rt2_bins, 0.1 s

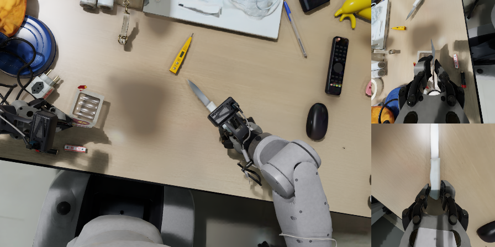R 315 -199 28, 29 36 -89, 77 -63 0, 27. L 256 180 92, 11 -80 -59, -97 5 -24, 4. Camera 290 46 857, 1 -17 -99, 17 -97 17

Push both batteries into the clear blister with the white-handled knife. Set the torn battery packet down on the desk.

0 125 136 128 128 129 134 255 122 128 129 127 126 131 250
